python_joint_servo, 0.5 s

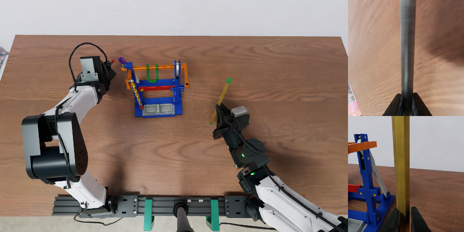R joints 28 64 9 52 9 4, 307 -121 191, 95 31 -6, 31 -95 -6, 11. L joints 5 110 67 -10 -24 53, 459 363 76, 51 45 -73, -45 -59 -67, 10. Camera 60 34 796, 34 -1 -94, 0 -100 1
right.servo_j([0.488, 1.119, 0.149, 0.905, 0.163, 0.078])
right.gripper.move(0.011)
left.servo_j([0.080, 1.921, 1.170, -0.179, -0.410, 0.933])
left.gripper.move(0.010)

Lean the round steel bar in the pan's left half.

right.gripper.move(0.000)
left.servo_j([-0.005, 1.696, 0.909, 0.114, -0.677, 0.614])
left.gripper.move(0.000)
